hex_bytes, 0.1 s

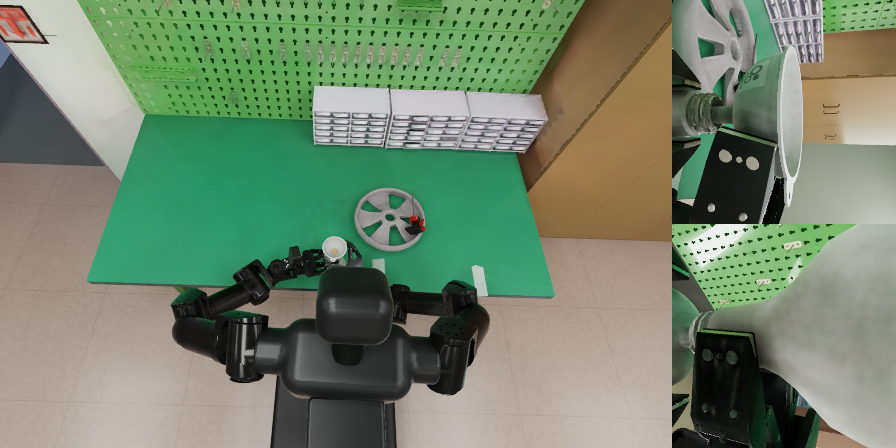R 16 1188 555, -65 -31 70, -73 -1 -68, 81. L 21 1261 549, 94 10 31, 31 1 -95, 35. Camera 1397, 2 88 48, 100 -2 0

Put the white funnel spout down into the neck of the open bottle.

81D8047F78008008009EB800800800800800800FFF
